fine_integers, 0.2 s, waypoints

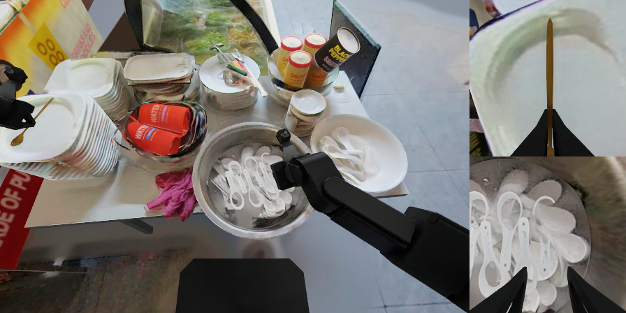R 476 -105 102, 39 14 -91, 34 -94 0, 45. L 579 579 203, 32 17 -93, -16 -96 -23, 4. Base. Camera 220 28 638, 50 0 -87, 0 -100 -1
47597,-10509,10234,-29570,-5190,-6423,4477,57874,57858,20261,-28905,2817,-4587,441,0,0,0

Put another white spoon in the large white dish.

47596,-10336,10273,-29581,-5050,-6382,4612,57579,57685,19451,-29133,2825,-4329,0,0,0,-1
